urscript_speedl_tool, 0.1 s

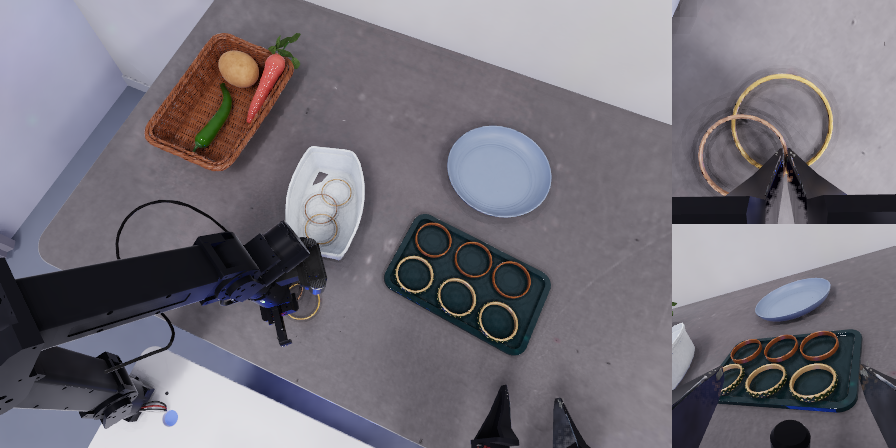R 262 646 -5, 13 18 97, 93 32 -18, 88. L -85 760 154, 24 97 -2, 26 -8 -96, 3. Camera 784, 0 93 36, 100 0 0

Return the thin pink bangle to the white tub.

speedl(in_tool([0.000, 0.000, 0.000, 0.00, 0.00, 0.00]), a=5) # right
rq_move(0) # right
speedl(in_tool([0.024, 0.009, -0.086, 0.00, 0.00, 0.00]), a=5) # left
rq_move(255) # left
